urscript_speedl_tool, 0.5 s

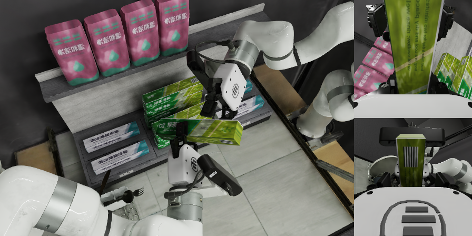R 93 612 350, -40 21 -89, -49 -87 2, 79. L 29 653 354, 4 1 100, 51 86 -2, 39. Camera 1070, 1 86 51, 100 -1 0

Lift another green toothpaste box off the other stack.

speedl(in_tool([-0.001, 0.001, -0.057, 0.00, -0.01, 0.00]), a=5) # right
rq_move(22) # right
speedl(in_tool([0.000, 0.000, 0.000, 0.00, 0.00, 0.00]), a=5) # left
rq_move(181) # left
